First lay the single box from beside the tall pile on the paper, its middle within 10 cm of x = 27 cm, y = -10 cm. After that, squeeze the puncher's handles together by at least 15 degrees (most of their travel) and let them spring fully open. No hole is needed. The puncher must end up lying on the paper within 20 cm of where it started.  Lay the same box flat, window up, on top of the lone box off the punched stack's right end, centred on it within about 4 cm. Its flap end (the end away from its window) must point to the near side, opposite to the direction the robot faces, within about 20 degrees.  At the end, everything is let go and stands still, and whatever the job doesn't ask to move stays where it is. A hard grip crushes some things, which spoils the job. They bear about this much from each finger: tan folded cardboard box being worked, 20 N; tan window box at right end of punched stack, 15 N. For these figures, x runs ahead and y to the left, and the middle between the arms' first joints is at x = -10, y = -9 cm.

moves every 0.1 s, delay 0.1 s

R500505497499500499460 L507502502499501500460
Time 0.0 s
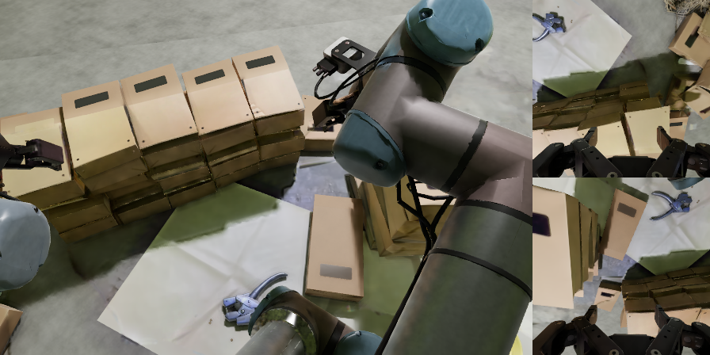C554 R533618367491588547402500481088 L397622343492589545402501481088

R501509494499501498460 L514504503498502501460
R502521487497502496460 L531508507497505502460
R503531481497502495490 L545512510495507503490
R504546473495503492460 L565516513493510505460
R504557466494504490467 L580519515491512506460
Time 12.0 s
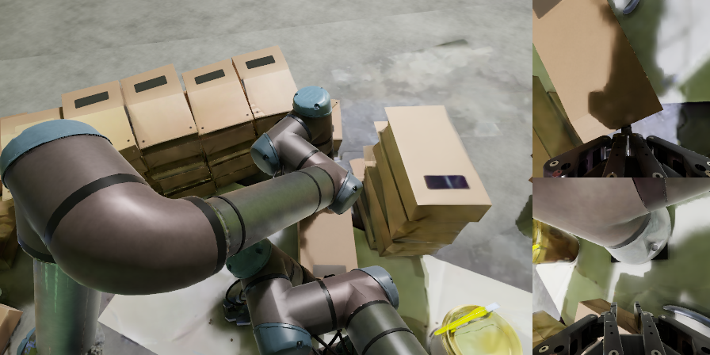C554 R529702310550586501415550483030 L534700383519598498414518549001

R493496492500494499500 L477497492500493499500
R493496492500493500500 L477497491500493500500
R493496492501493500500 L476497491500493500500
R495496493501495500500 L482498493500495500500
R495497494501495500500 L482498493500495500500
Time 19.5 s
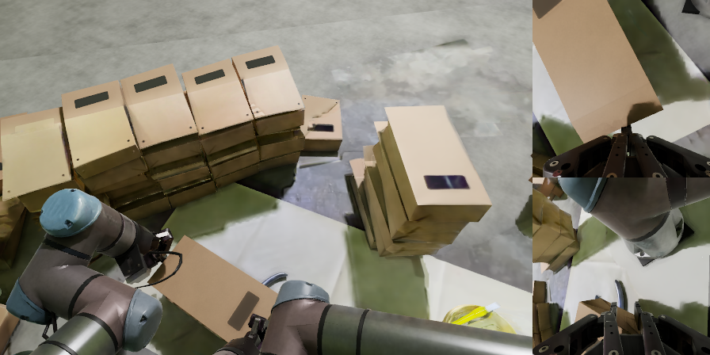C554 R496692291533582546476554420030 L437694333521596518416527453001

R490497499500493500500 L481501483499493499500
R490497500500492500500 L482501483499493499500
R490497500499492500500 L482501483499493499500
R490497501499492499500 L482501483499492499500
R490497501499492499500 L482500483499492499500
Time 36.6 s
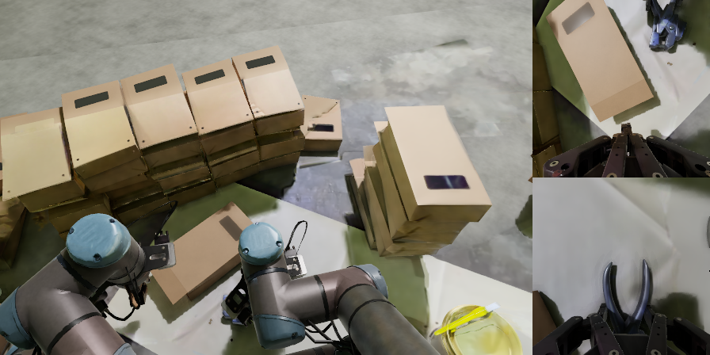C554 R495718317501600499522499402060 L429694320490598515521517404001

hold
hold
hold
R500501500500500500528
R500501500500500500528
R500501500500500500528
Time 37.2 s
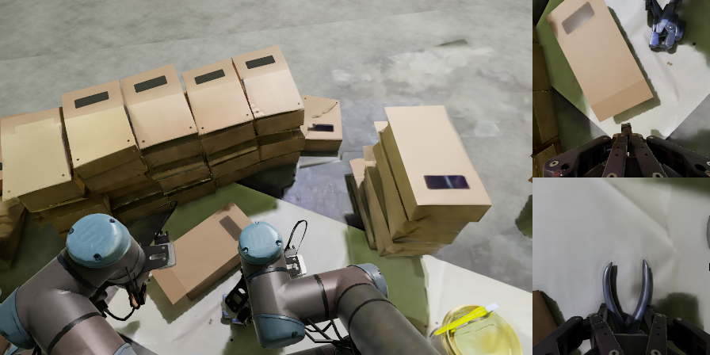C554 R495718317501600499522499402060 L429694320490598515521517404001

R500501500500500500528
R500501499500500500524
R501501499500500500508
hold
hold
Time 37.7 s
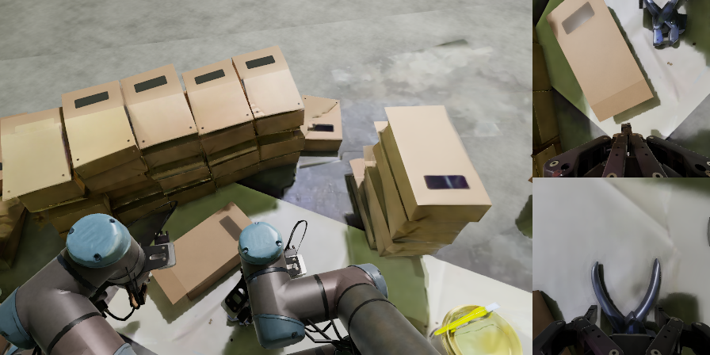C554 R495718317501600500522499402087 L429694320490598515521517404001

hold
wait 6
R499493500 L501499503499501499500
R499487500 L502499506499502498500
R499472500501501500500 L506496514499505496500
R498459500 L510493521499508494500
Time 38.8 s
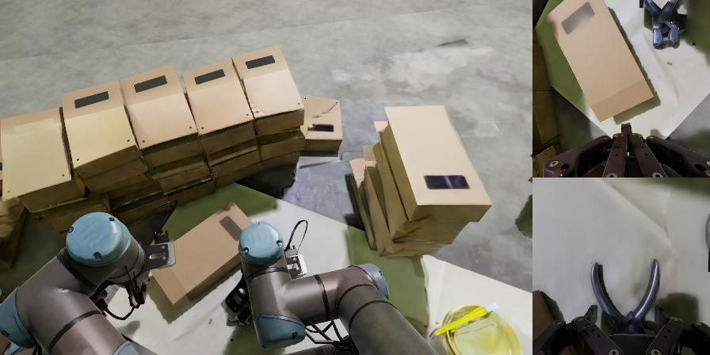C554 R495717317501600499522499402087 L429694320491598515521516404001

R491443502507510503460 L515490533498512490500
R484430503513518506460 L520487544498516487500
R473432505520530510460 L521487552498518486500
R464438506525539514490 L521488558499518486500
R455451508527546518460 L519491566499517487500
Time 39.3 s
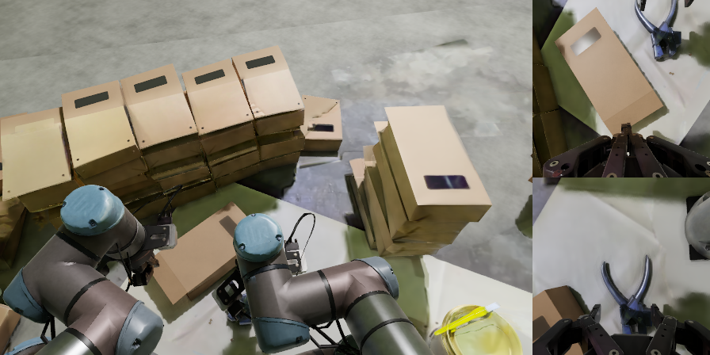C554 R491701318498600509508509401071 L434691330502599512510512401001

R449461510529549522467 L517494573499515488500
R443476512528549523482 L514500575498513490500
R439489513526547524482 L511506575498511492500
R444506512521539521488 L508514563498508494500
R451520510517532517500 L505520551498506495500
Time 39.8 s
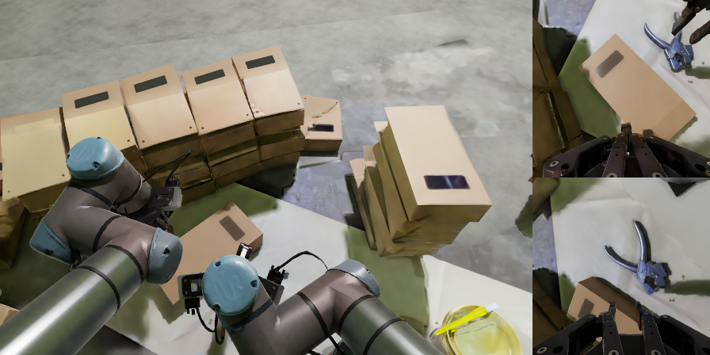C554 R477691322493591540458534416032 L440690350516598509496509401001

R465526506511521512500 L503521534499503497500
R477528503507513508500 L502519521
R487522501504507504500 L501513512
R493514500502504502500 L501508506
R497508500 L501504503
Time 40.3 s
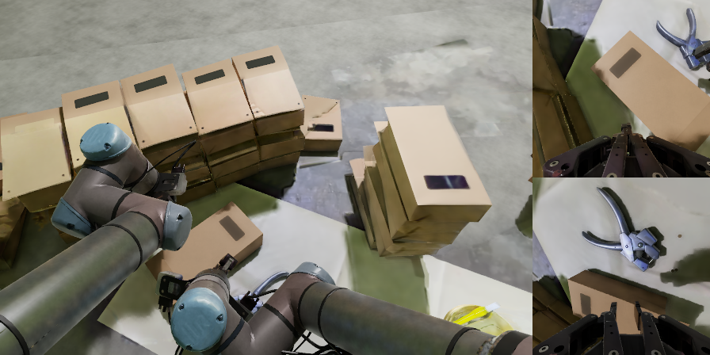C554 R467697325493585553437537432030 L441695360519598507493508401001

R499504500 L500502502
R499502500
hold
hold
hold
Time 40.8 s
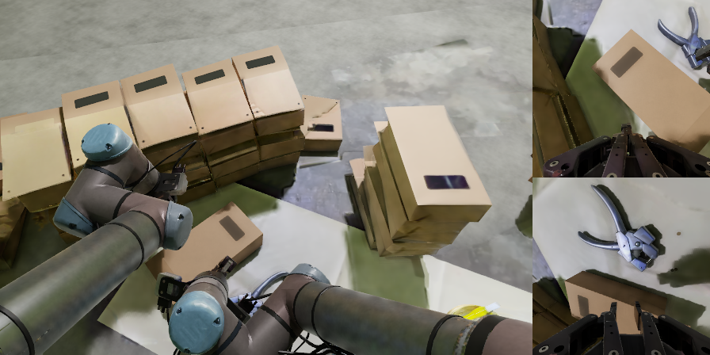C554 R466698325493584553436537433030 L441696361519598507493508401001

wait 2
R501503500 L501503500
R501507499 L501506500
R501516499 L502515499
R501524499 L503523498500501500500
R500530499 L504529497
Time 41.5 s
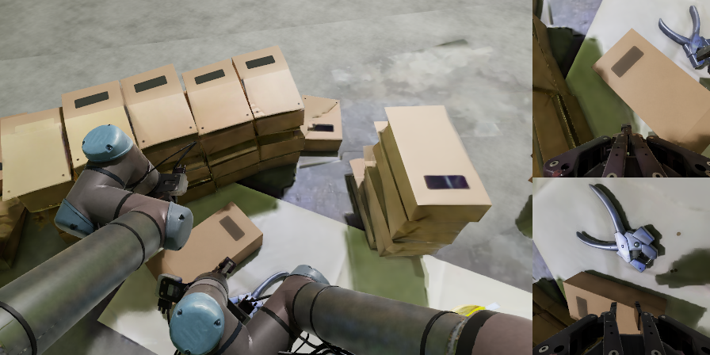C554 R466700325493584553436537433030 L441697361519598507493509401001

R500534500 L505533496
R499532501 L505531494
R498530502499500500500 L506529494
R497524503 L506523493
R497518504 L505518494
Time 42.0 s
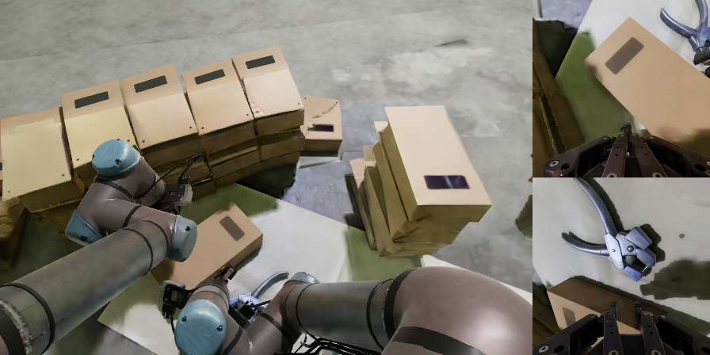C554 R466709325493584553436537433030 L443706360519598507492509401001

R498512503 L504512495
R499507502 L502508496
R499504501 L501504497
R500502501 L501503498
L500502499
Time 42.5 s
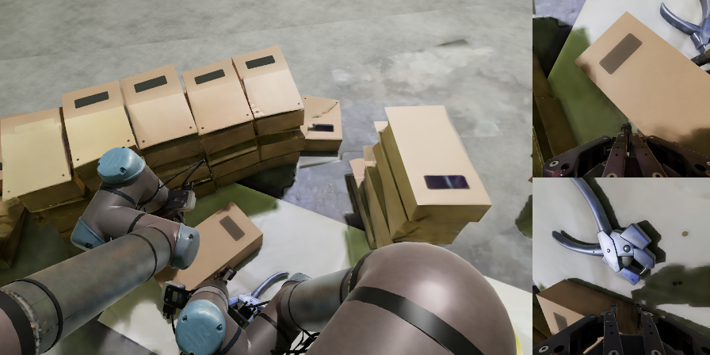C554 R465713326493585553436537433030 L444709359519598507492509401001

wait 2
R500500501
R499500501 L500500499
R499500501
R498499502 L501499499
R498499502
R498499502
R499500502
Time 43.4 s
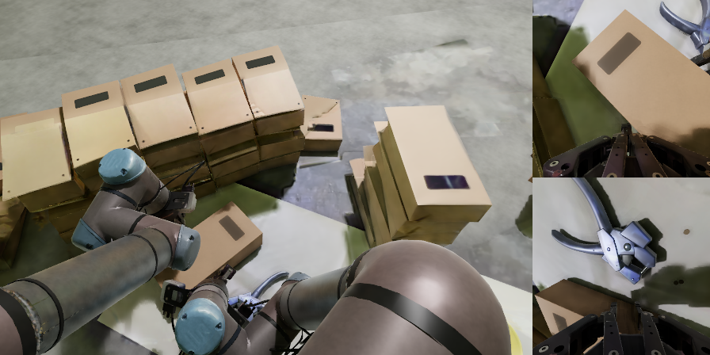C554 R465713326493585553436537433030 L444710358519598507492508401001

R499500502
R499500502 L500499499
R498500502
R498500502
R498500502
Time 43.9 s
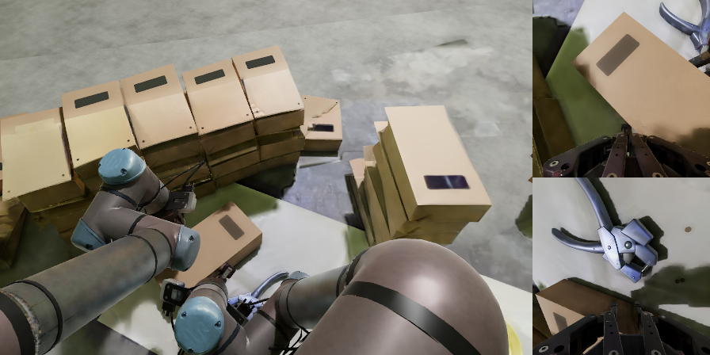C554 R465713327493585553436537433030 L444710358519598507492509401001

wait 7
R500499500
R500498500 L501499500
R500495500 L501497500
R500493500 L501494500
R500489500 L501490500
R500486500 L501486500
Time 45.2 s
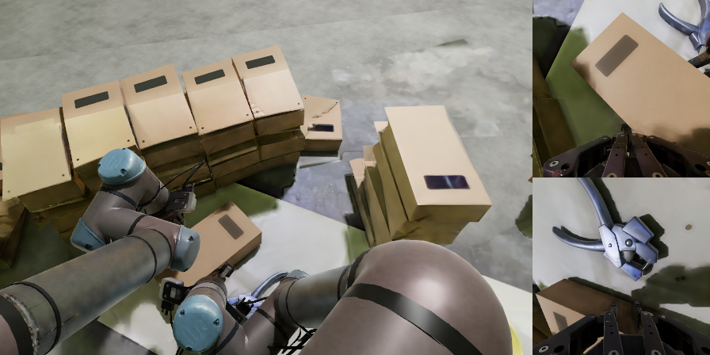C554 R465712327493585552436537433030 L444709358519598507492508401001

R501482500 L502483500
R502480500 L502480500
R502479500 L502479500
R503479501 L503479500
R502484501 L502484500
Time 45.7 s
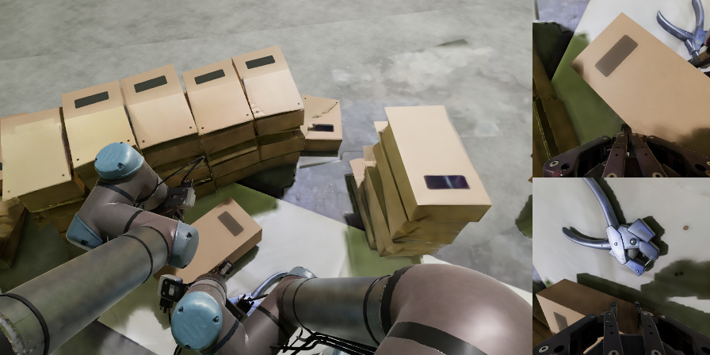C554 R465708327493585553436537433030 L444704358519598507492508401001

R501489500 L502489500
R501493500 L501494500
R500496500 L501496501
R500497500 L501498501
L501498501
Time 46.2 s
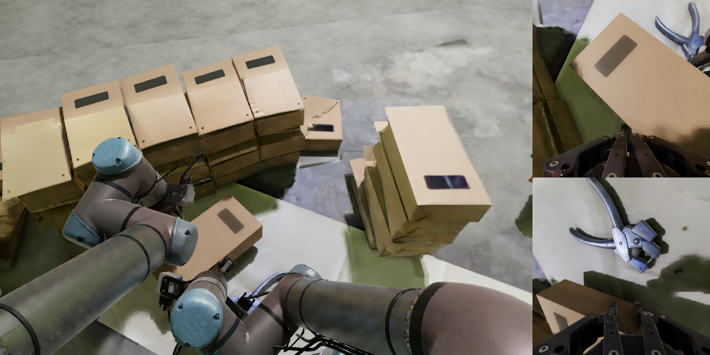C554 R465704327493585553436537433030 L444701357519598507492508401001

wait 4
R501493501500499500500 L502492501500499499500
R502487501500498500500 L503486502
R505477501499497500500 L505476501500498499500
R508469501499497500500 L507468500500497499500
R511462501499497500500 L509462500499497499500
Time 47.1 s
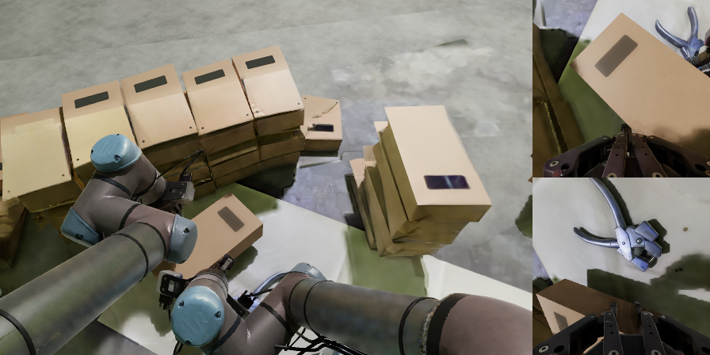C554 R466702327493585552437537432030 L445699358519598507493508401001

R513459501499496499500 L511459499499497499500
R515457501499496499500 L512458499499496498500
R516456501499496499500 L513457499499496498500
R517456502499496499500 L514458499499496498500
R518456502499496499500 L515458499499496498500
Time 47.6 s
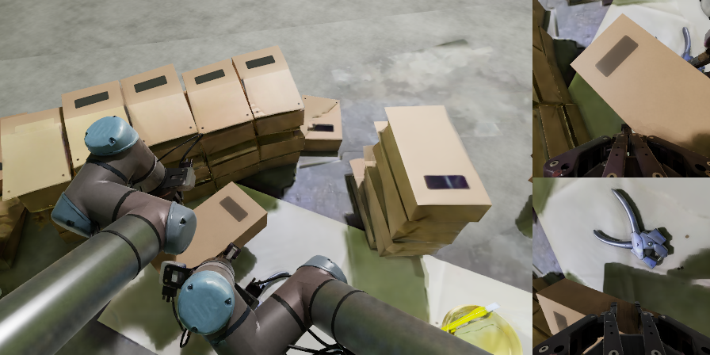C554 R470690328492586551440536429030 L448687357520598507497507400001

R519457503499495499500 L515458500499496499500
R520457503499495499500 L516459500499495499500
R520458504499495499500 L516459501499495499500
R521458505499495499500 L517460501499495499500
R521459506499495500500 L517460502498495498500
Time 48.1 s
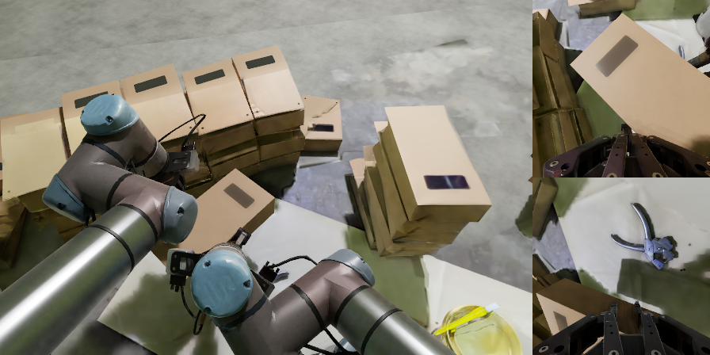C554 R476677329490587549444536426030 L452675357521598506501506400001

R522459506499495500500 L517460502498495498500
R522460507499495500500 L518461503498495498500
R523460508499495499500 L518461504499495498500
R523461509499495499500 L519461505499495499500
R523461510499494499500 L519462506499495499500
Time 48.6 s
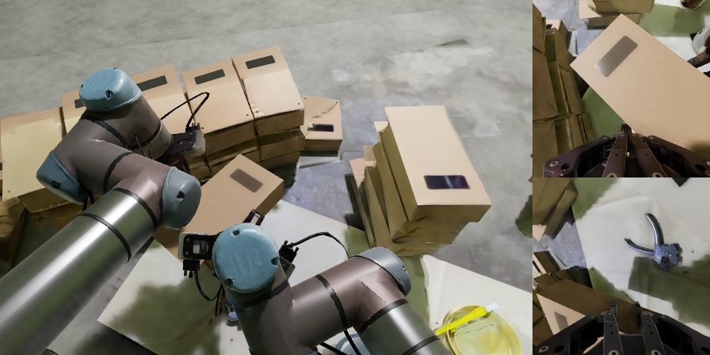C554 R482665331488587547448535422030 L457664358522597506507504400001

R523462512499494499500 L519462508499495499500
R523462513499494499500 L519463509499495499500
R523463514499494499500 L520464510499495499500
R523463515499495500500 L520465511499494499500
R523464517499495500500 L520465513499494499500
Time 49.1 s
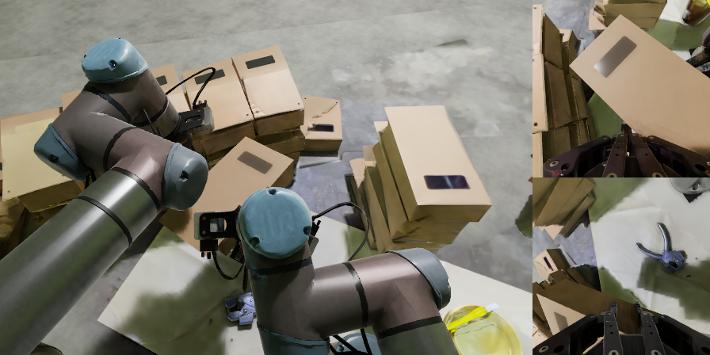C554 R489653334487588545453535419030 L463653360522597506512503401001

R523464518499495500500 L520466514499494499500
R523465520499495500500 L520466516499495499500
R523466522499495500500 L520467517499495499500
R522468523499495500500 L520468519499495500500
R522469525499495500500 L520469520499495500500
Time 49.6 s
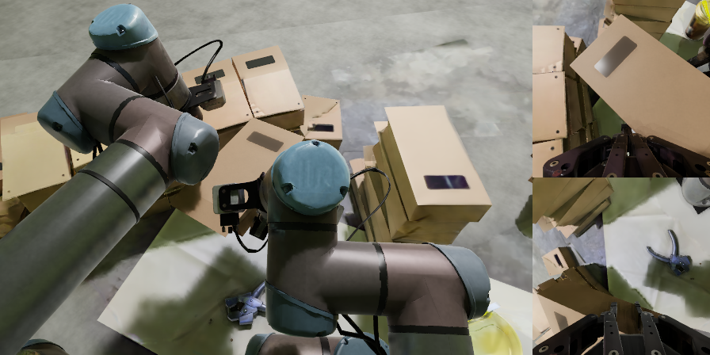C554 R497643340485589544457534416030 L469642364523597506518502402001

R522470527500495500500 L520470522499495500500
R522471528500495500500 L520470523500495500500
R522472529500495500500 L520471525500496500500
R521474530500495500500 L520472526500496500500
R519478528500496500500 L517476524500496500500
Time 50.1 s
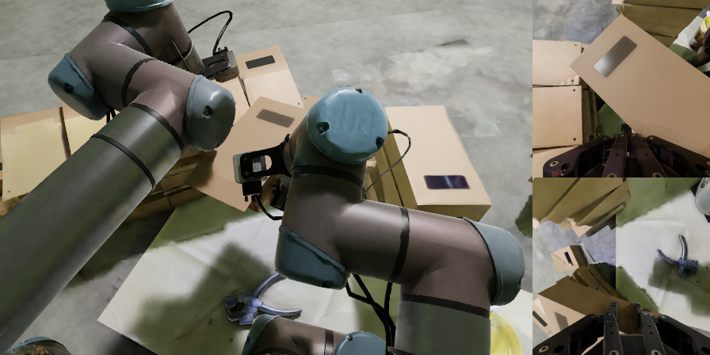C554 R504634348483589543462534414030 L475634370522597507523501403001

R516481525500496500500 L515480522500497499500
R514484522500497500500 L513483519
R512487519 L512486517500498499500
R511489518500498500500 L512488516
R510489518 L511488516500498500500
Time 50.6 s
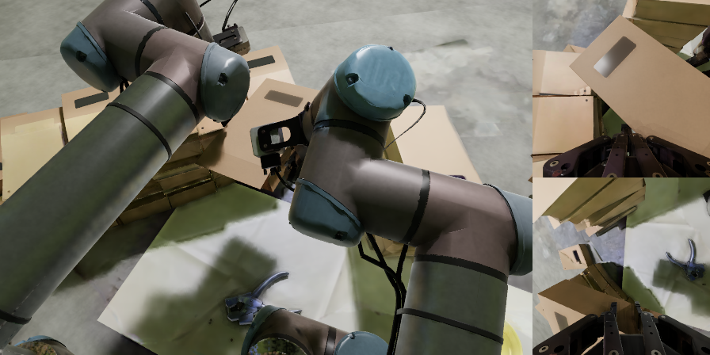C554 R509628355481589542465534413030 L479628376523597507526501403001

R510490518500497500500 L511488516
R510490517 L511489515500498500500
R510491518 L511489516500497500500
R510491518500498501500 L511490516
R510491519500498501500 L512490517
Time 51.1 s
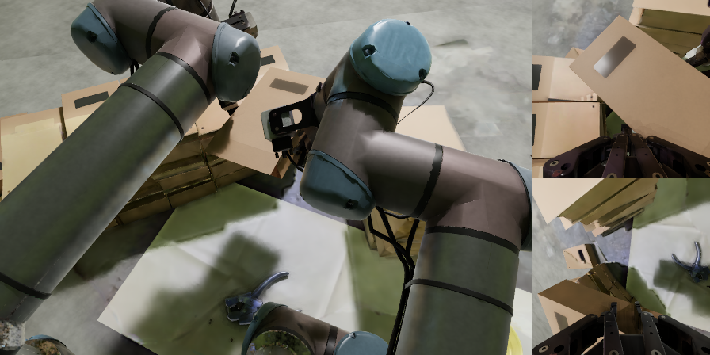C554 R512625360481589542467534412030 L482624380523597508528501404001

R510491518 L511491516501498500500
R510491518500498500500 L511491517
R510492519500497500500 L511491517501498500500
R510492519 L512491517
R510493518 L511491517500498500500
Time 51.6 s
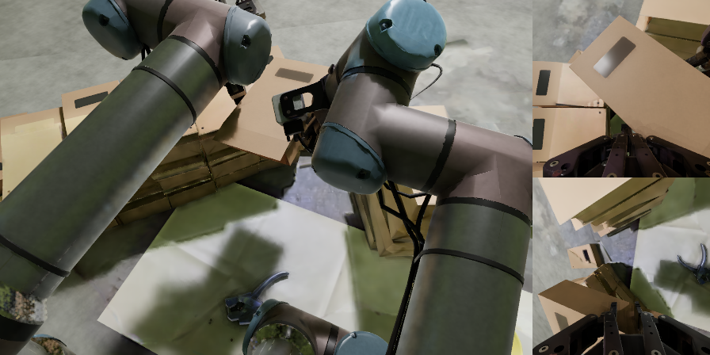C554 R516622366480589541469534411030 L485622385522597509530502405001

R510493519501498500500 L512492517
R510493519 L512492517501498500500
R510493520501498500500 L512492518
R511493520501497500500 L512493518501498499500
R511493520501497500500 L512493518
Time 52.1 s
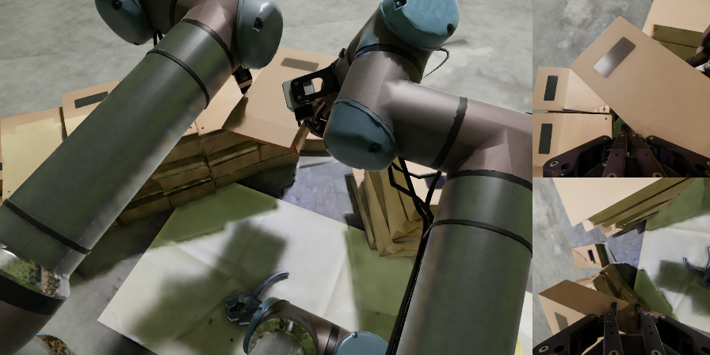C554 R520620371479589542471535411030 L488619390522597510532502405001

R511494521501497500500 L513494519501498499500
R511495521 L513494519
R512496521501498500500 L513494519501498500500
R512496521 L513495519501497500500
R512496521501498500500 L513495519
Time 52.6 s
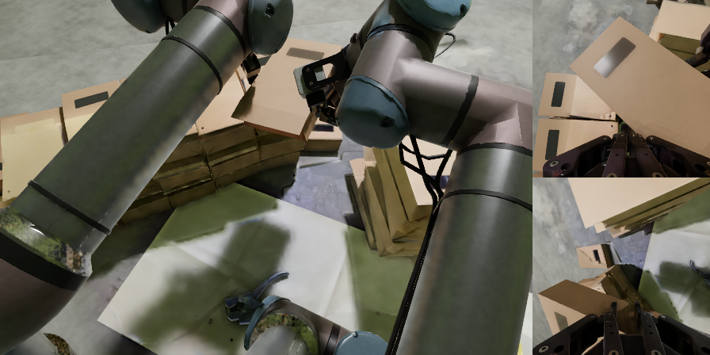C554 R523618377478588542473536411030 L492617395522597511534503406001

R512496521501498500500 L514495519
R511496521502497500500 L513495518501498499500
R511496520502497500500 L513496518
R510497519 L513497517501498499500
R510497518 L512498516
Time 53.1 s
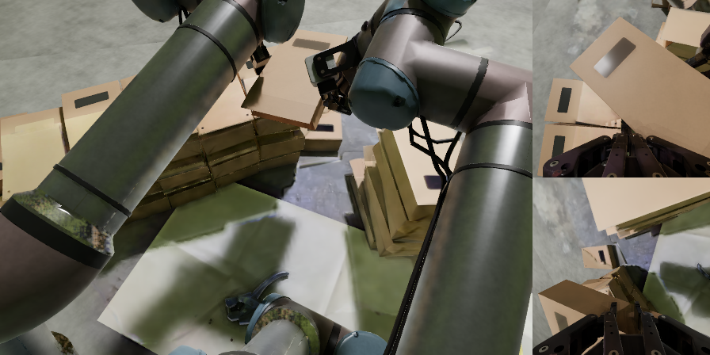C554 R527617384478588542475537410030 L496616401522597513536504407001

R509498516 L511498514
R508499515501498500500 L511499513501498500500
R507499513 L510499511
R507499512 L509499510
R506499511 L509499510
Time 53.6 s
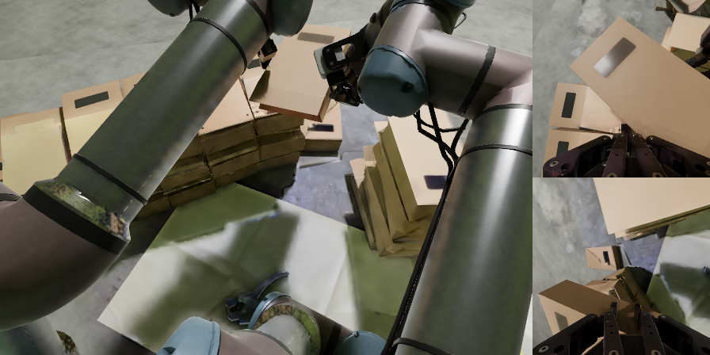C554 R531616388477588543477538410030 L498615405522596514538504408001

R505499510 L508499509501499499500
R504499509501499500500 L507499508
R504500508 L507500507
R503500507 L506499507
R503500506 L506499506
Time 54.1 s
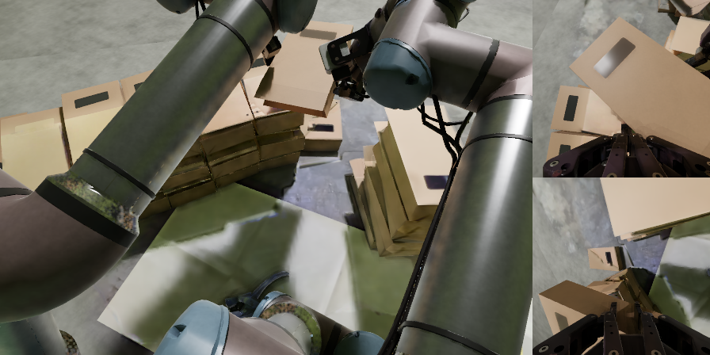C554 R533616391477587543477538410030 L500615407522596515539505408001

R503500505 L506499506
R502499505 L506499505
R502499505501499500500 L505500505
R501499504 L505500504
R501500504 L504500504501499500500
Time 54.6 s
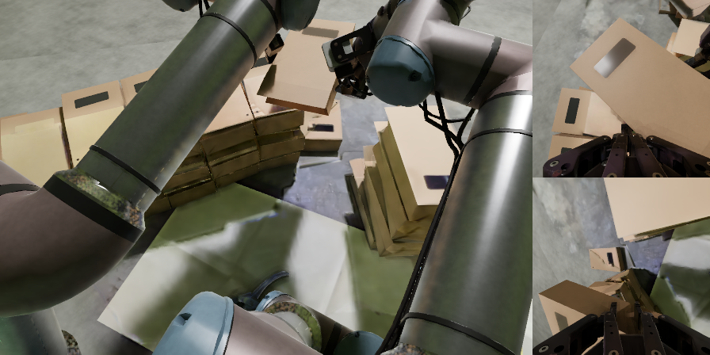C554 R534616393477587543478539410030 L501615409523596515539505408001

R501500504 L504500503
R501500504 L504500503
R501500504 L505500504
R501500504 L505500504
R501500504 L505500504
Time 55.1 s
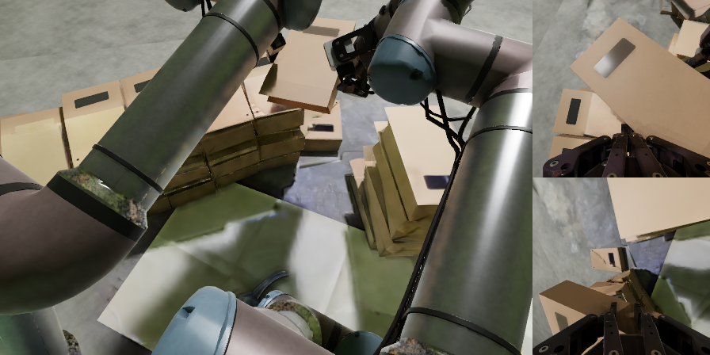C554 R535616394477587544478539411030 L502615409522596516540506409001

R501499504 L504500504
R501499503500499500500 L504500504
R501499503 L504500503
R500500502 L504500502
L503500502
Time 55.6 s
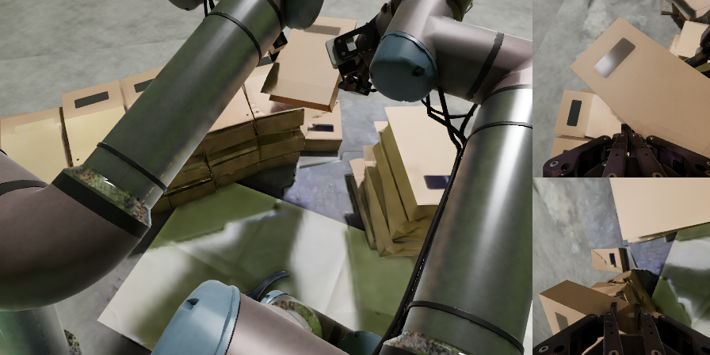C554 R535616395477587544479539411030 L503615410522596516540506409001

L503500501
L502500501
L502500500
L502500500
L502500500
L502500500
L502500500
L502500500
L502500500
L502500500
R503500504501499501500 L506501505500499499500
R507501508 L509502510
R511501511502498500500 L513503514501498499500
R514501514502498500500 L515504518
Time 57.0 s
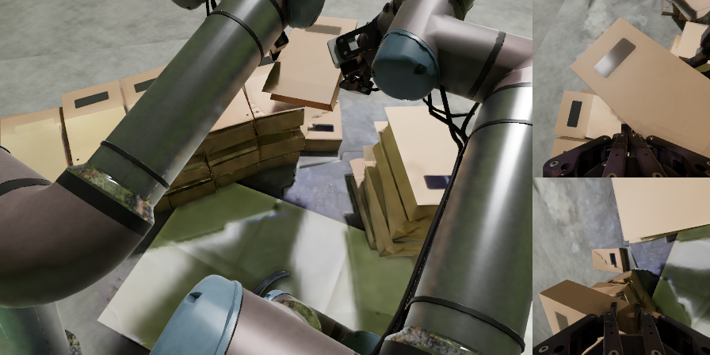C554 R536616396477587544479540410030 L504615411523596516541506409001

R512501512 L513503515
R512502513502498500500 L514503515502498499500
R512503514502498500500 L514503515
R513503516502497499500 L515504516502498499500
R514504518502497499500 L516504516502498499500
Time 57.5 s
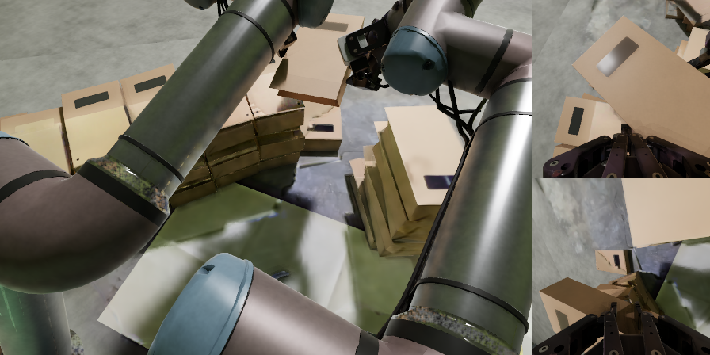C554 R540617399476586545481541411030 L508616416523596518543506410001

R514504519502497499500 L516504517502498499500
R515504519502498499500 L516504517502498499500
R515504519502498499500 L517504517502498499500
R514504518 L516504516502498499500
R514504518502498499500 L516505515502498499500
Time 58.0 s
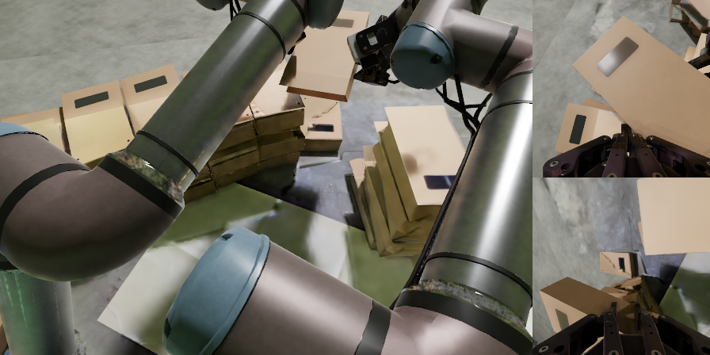C554 R545618405476586546484543411030 L512617420523595520545508411001

R514505517502497499500 L516506515502498498500
R514506518502497499500 L517506515502498498500
R514507518502497499500 L517507515502498498500
R514507518502497499500 L517507515503498498500
R514507518502497499500 L517507515503497499500
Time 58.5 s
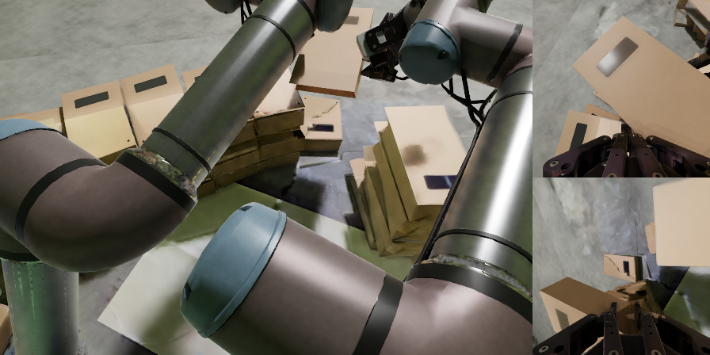C554 R550619410476585547487545412030 L517619424524594522547509412001

R515507518502498499500 L518507515503497499500
R514506517502498499500 L517507515502498499500
R514507516502498499500 L517507514502498499500
R514508516502497499500 L517508514502498498500
R514509516502497499500 L517509514502498498500
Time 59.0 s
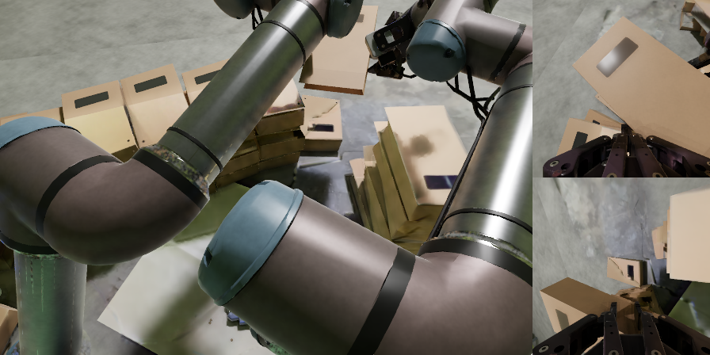C554 R555621415476584548489547412030 L521621428525594525549510414001

R514509517502497499500 L517510514502498498500
R514509517502497499500 L518510514502497498500
R514509517502497499500 L518510514502497498500
R514509517502497499500 L518510514502497498500
R513509516502497499500 L517509513502498499500
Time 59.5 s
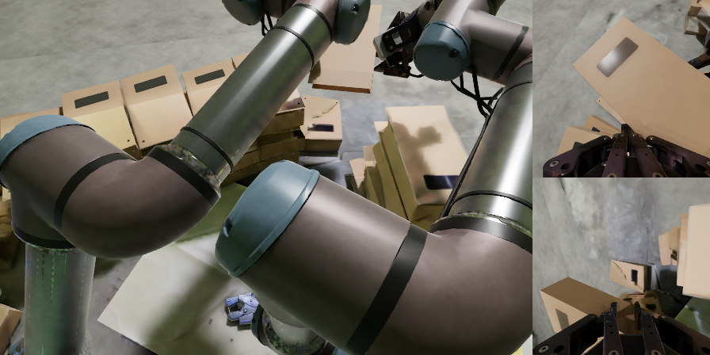C554 R560624420476584549493549413030 L526624432526593527552511415001

R513510516502497500500 L517510513502498499500
R513511515502497500500 L517511512502498499500
R513511515501497500500 L517512512502498498500
R513512515501497499500 L517512512501497498500
R513512516501497499500 L517513512501497498500
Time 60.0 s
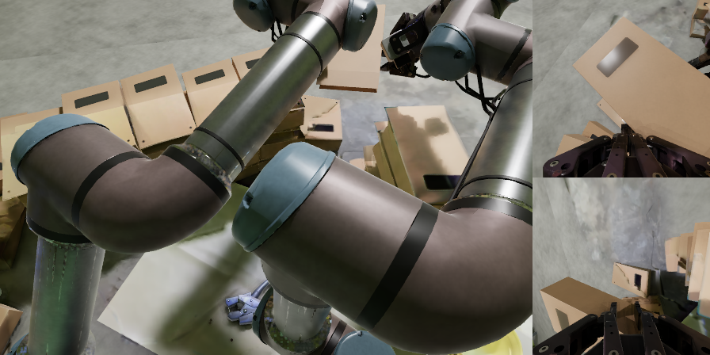C554 R564627424475583550495550414030 L530627436526592530554512417001

R514512516501497499500 L517513513501497498500
R514512516502497499500 L517513513502497499500
R513511515502497499500 L516512512502498499500
R512512515501497499500 L516513511502498499500
R512513515501497499500 L515514511501497499500
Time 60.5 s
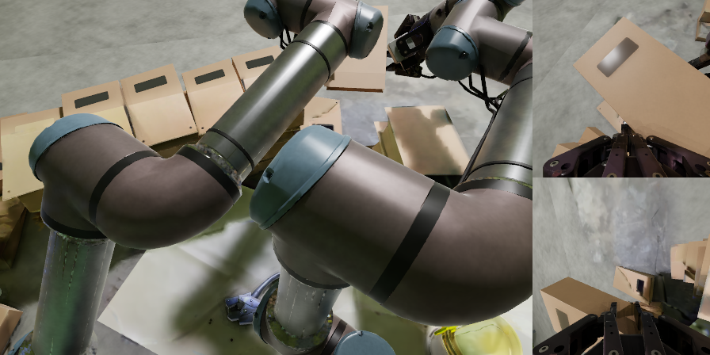C554 R569630429475583550499551414030 L534631439526591532557512419001

R511514515501497499500 L515515511501497498500
R511515515501496499500 L515515511501497498500
R511515515501496499500 L515515511501497498500
R511515515501496500500 L515515511501497499500
R512515515500496500500 L515516511501497499500
